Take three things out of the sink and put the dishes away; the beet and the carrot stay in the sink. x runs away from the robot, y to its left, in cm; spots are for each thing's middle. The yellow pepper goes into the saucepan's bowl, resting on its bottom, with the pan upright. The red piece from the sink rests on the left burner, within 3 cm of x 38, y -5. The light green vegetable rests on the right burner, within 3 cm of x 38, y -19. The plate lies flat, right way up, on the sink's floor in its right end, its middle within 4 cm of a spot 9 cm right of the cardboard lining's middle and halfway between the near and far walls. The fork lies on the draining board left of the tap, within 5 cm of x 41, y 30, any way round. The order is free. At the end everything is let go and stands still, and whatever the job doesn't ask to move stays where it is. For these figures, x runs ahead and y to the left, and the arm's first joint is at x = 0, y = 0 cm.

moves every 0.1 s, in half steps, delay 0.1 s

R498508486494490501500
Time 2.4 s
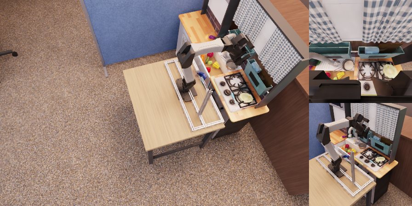C563 R634782471571568521528500404074

R498514472487480502500
R495524458482464504500
R491534449476454505500
R487542449472448507500
R487550453473442508500
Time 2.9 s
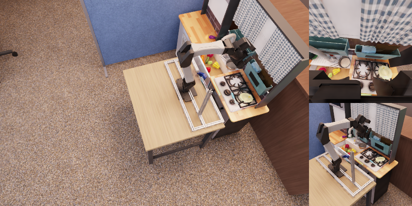C563 R635783463568569524540493408074

R487556453471440509486
R489560454472440511486
R492564455470440512484
R493560452471440509491
R496554451470440508483
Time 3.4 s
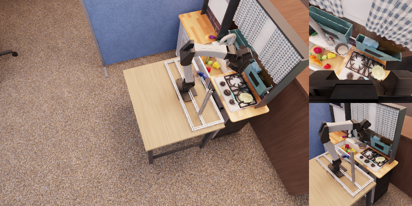C563 R632789451556577531566482427047

R498552450472440507493
R502550448472440507491
R505546446474440506500
R505546446473440504500
R505548445473440504500
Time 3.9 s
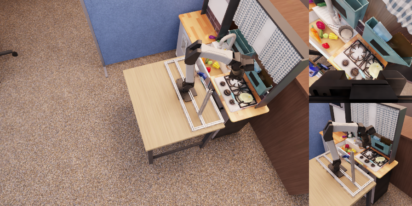C563 R631798439540585533586477454030

R505552445474440506500
R505552446474444506500
R505540460480456505500
R502540466482464504500
R501540469485470505500
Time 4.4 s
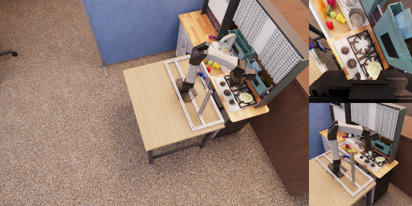C563 R632805430529590532596475485031

R499544470486476507500
R496546473486480509500
R493540481489484510500
R489542487494488510500
R489546490496492511500
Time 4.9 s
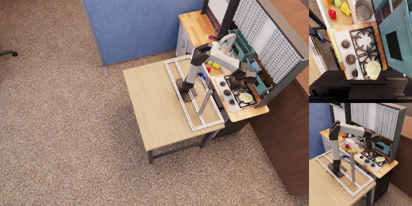C563 R634807426526592530596473499031

R487550491497494512500
R483554493498494514500
R481556493498496514500
R480552494498496514500
R476546496498498514500
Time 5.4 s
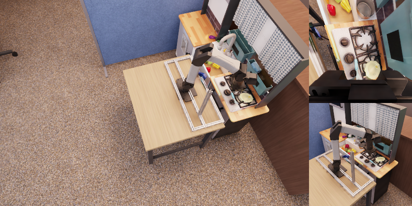C563 R636810425527592529596471503031

R477542498498498514500
R477540498500498513500
R477538498500498513500
R478538500500498513500
R481532498499500512500
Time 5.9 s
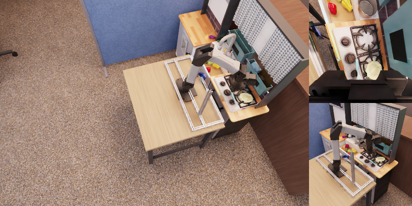C563 R634812425524593529596473504031

R489520496499500507500
R496508497
hold
hold
hold
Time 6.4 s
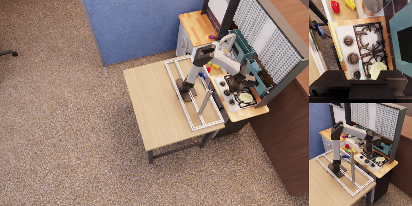C563 R633815424521594528597477504031

R501516502504502498500
R504530503505506497500
R498526505506506499500
R498526510507504501500
R503522510508504498500
R505524511508504498500
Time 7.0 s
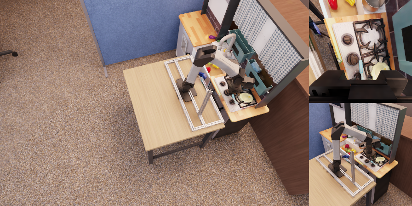C563 R633820424522594527597476504031

R502522513509506500500
R502516513509506500500
R502512514509504500500
R505514515509502500500
R505516515507502501500
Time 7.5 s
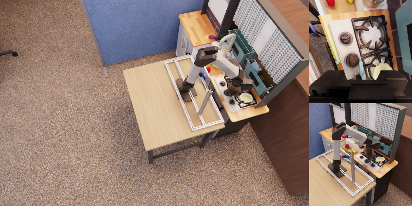C563 R634824424523593528597476502031

R503514516507502501500
R502508514506502499500
R502502513506502499500
R502500513506502499500
R502500513506502499500
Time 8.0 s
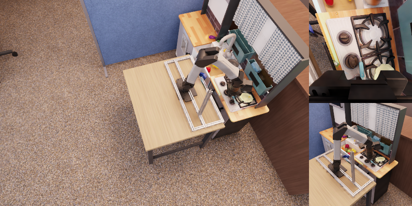C563 R634826423523593528597476501031

R502500513506502499500
R502498513506502499500
R503498510
R503498505
R502498504
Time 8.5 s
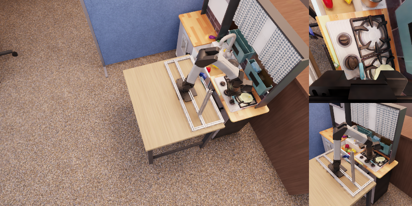C563 R634826424523593530597476499031

hold
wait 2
R504504503
R505510502
R505510502
R501516502
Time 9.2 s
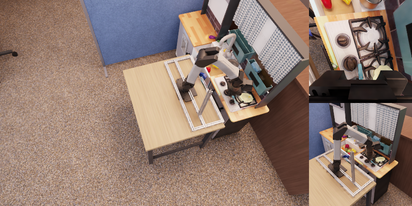C563 R635826425525592530597474499031

R501518502
R501518502
R498514501
R496508500
R497506499499500503493
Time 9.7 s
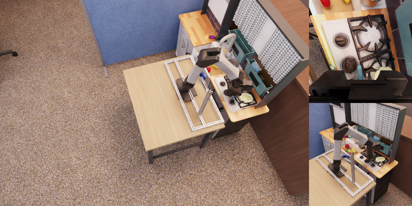C563 R636828426524592530597475499031

R497504499499500503493
R497504499499500503487
R497502499498500501488
R499502498498500501490
R499500498500500500491
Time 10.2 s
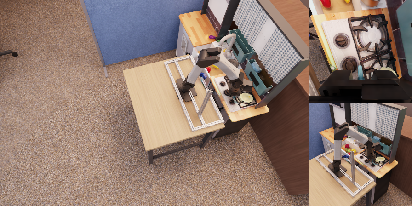C563 R636829426524592531597476499014

R499500498500500500492
R499500498500500500495
hold
hold
hold
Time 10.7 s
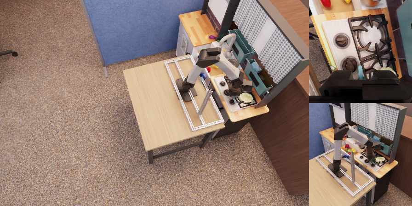C563 R636829426523592531597476499014

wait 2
R499486498
R499472498
R499454507
R502436514
R497438539500498491490
R490444562501498488490
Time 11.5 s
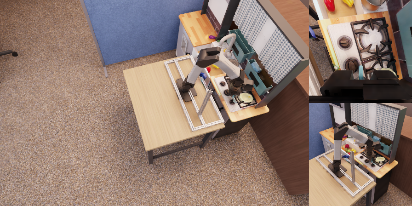C563 R634826428520593532598479501012

R492458562502498486490
R481476567504498489490
R475484569504498489490
R472486580506498488490
R481482558504500489490
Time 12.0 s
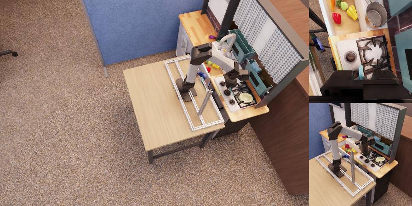C563 R629822441523591534596474505012

R480484556504502489490
R479486563503500488490
R470486576505498487490
R478484552502502490490
R479488548502504490490
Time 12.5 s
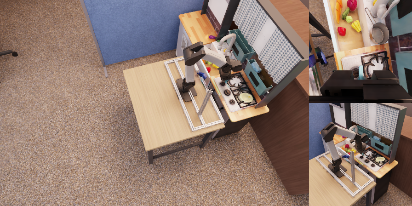C563 R624822456526589538594468510012

R480492556503504488490
R471494569505502487490
R478492546502504490490
R479494545504506489490
R481498553505504487490
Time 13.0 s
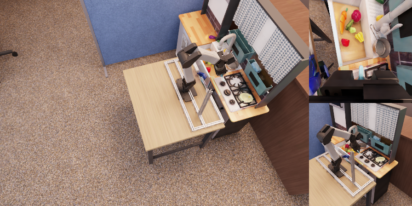C563 R619823469530586541592462512012

R473500568507502486490
R479498543505506491490
R482498542505508493490
R485498552506506490490
R478500570509502487490
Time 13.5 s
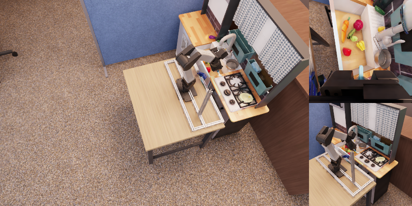C563 R615825482535583545588456514012

R483502544505506493490
R484506541505508496490
R489508552505508496490
R483510572506504495490
R489508547504506498490
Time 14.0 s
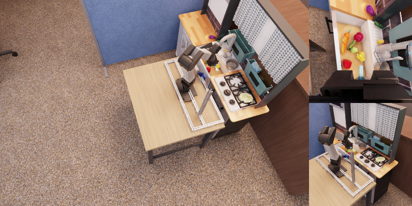C563 R611827496538578550585450514012

R497504550504506498490
R506496564505506497490
R508490587507502497490
R515476573511504495490
R522470578511504495490
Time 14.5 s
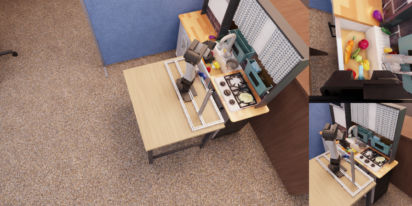C563 R607832507535579550586452516012

R525472585510504497490
R526472601509502500490
R521472576509502500490
R525468575507502501490
R528468577506500504490
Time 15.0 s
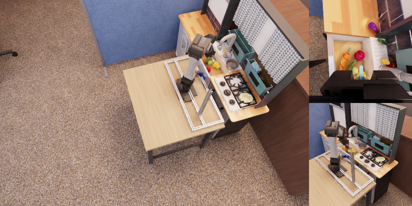C563 R610832520534579551587453515012

R533464597507498505490
R536460603508496507490
R538460602508494512490
R533464593508494512490
R537470587511494513490
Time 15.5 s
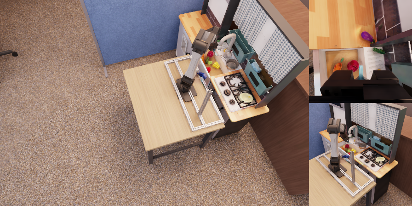C563 R616829535529582549589459517012

R538474575511494513490
R535478563510494511490
R535486545509494509490
R533494533510494506490
R530498526510494506490
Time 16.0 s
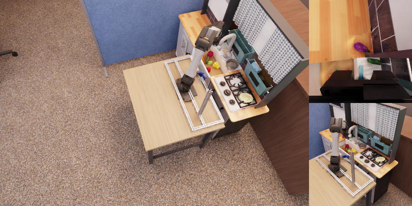C563 R622829546521583551592465518012

R524494522506494504490
R517492521507496501490
R512492521506496499490
R511496519506496499490
R510500517506496499490
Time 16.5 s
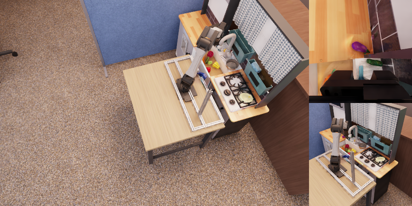C563 R624832547518584552593469519012

R512502516507496497490
R511498515505496497490
R508500507
R504502505
R504498505
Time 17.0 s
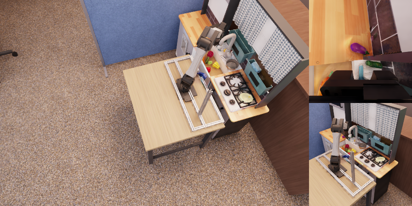C563 R625833548519583553593467519012

R504496505
R504496505
R504496505
R504496505
R504496505
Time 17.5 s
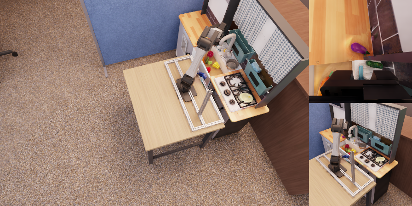C563 R625833548518583554593467520012

R504496505
R504496505
R504496505
R504496505
R504496505
R504496505
R504496503
R503496501
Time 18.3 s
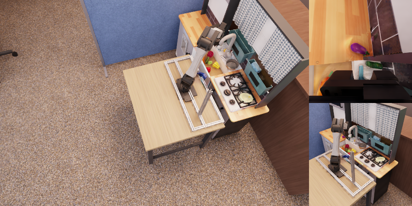C563 R625833549517582554592467520012

R503496501
hold
R501496502502502499514
R500498500502502499514
R500498500500502500514
R495502498
R495502498
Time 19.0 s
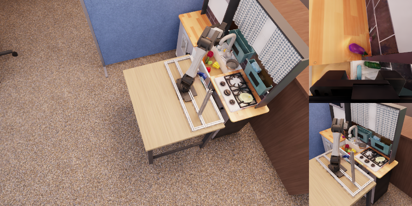C563 R626832549518582555592466520027

R495502498
R493482490
R491464482
R486446476
R487430477
R473434482509510496500
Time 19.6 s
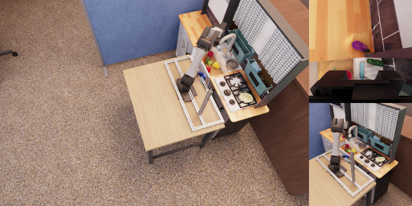C563 R624831546516585551593470521026

R457450480513518498500
R442488466512528503500
R430516460512534506500
R436522459508532507500
R441516451511536510506
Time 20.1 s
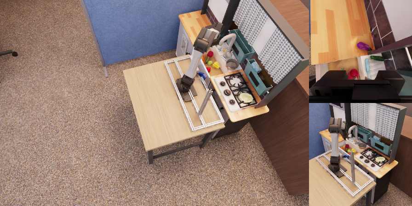C563 R615829542520581555595471508026

R446506446519540507506
R455496453516536506500
R454496446517536507510
R456498441520538508510
R461500441517534507505
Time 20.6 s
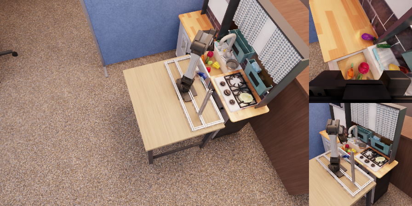C563 R604832533527578557596477486041

R462500438517534507508
R462500434520538508509
R467498440517532507505
R470498437519534511507
R472496431522538514509
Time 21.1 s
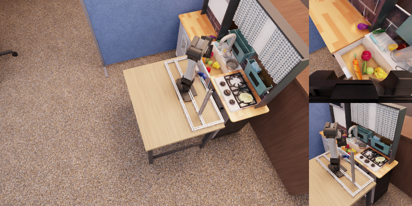C563 R596834521533574559593486465054

R480496443516532510505
R492492446518534514504
R504488438519538517500
R515486429521540525500
R516488432521536530500
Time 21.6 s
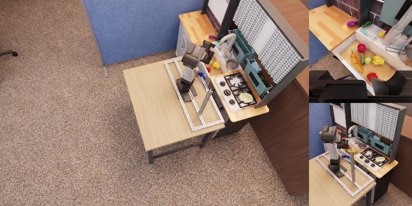C563 R593833511538571559585497448065

R517490443519532535500
R513492449518528538500
R516492459514524540500
R524482471515522537500
R532478487514522533500
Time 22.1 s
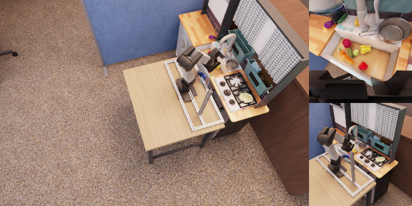C563 R598833495535578551563521425065

R531482490510520535500
R523490498503520539500
R524494504498520537500
R520498519495516531500
R517502525494514525500
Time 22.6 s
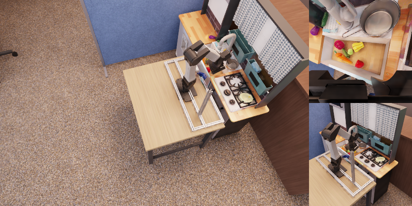C563 R603832492518587545542535416065

R513504527493512519500
R509500520496510511500
R505500515497506504500
R502504513496504502500
R499508512
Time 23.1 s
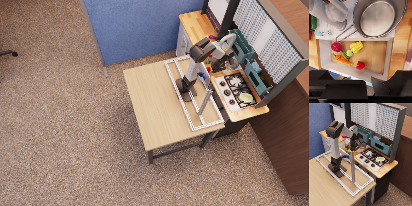C563 R604833495510591541532536412065

R501512511496502500500
R503510507
R505506506
R509502505496502495500
R508502503
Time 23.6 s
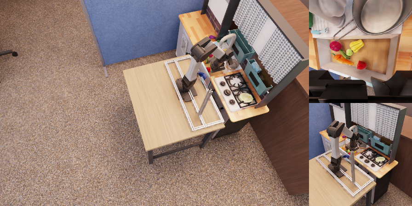C563 R603835496507592540530536412065

R510500502
R510498502
R511498504
R510498502
R508498503
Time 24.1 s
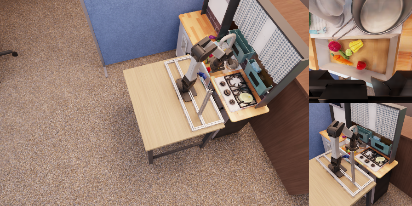C563 R603835496508592538530534411065

R505498502
hold
hold
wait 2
R508508507498498501493
R517514516496494500493
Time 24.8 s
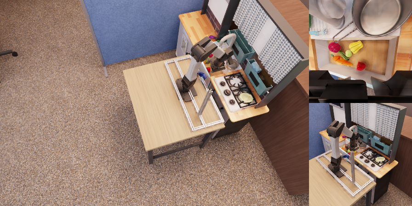C563 R604835496509592537530533411063

R513536518492492502500
R503548512490492503500
R496544502490494503500
R495538498492496502500
R498532501
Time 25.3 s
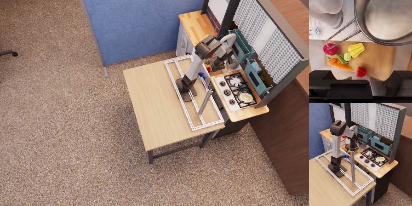C563 R606842500507594535533530411059

R493532499
R489530496495500504500
R486526493495500504500
R485526492496500506500
R485526492496500506500
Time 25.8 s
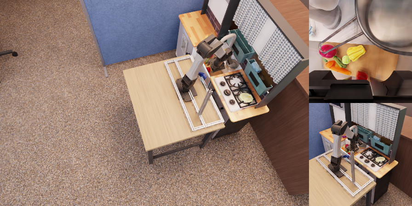C563 R607846502509594534534529411059

R482528491495500507500
R482528491495500507500
R485520492495500504500
R484516490
R486512489
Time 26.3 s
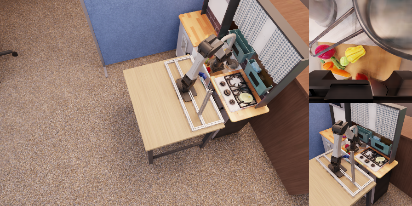C563 R607848503508594534534529411059

R483512488496500506500
R483512488496500506500
R483512488496500506500
R483512488496500506500
R485510487
R489508490
R493504495
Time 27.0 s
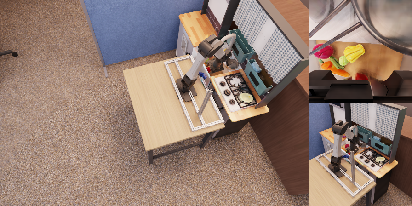C563 R606850502507594533534529410059

R496502495
R498500496
hold
hold
hold
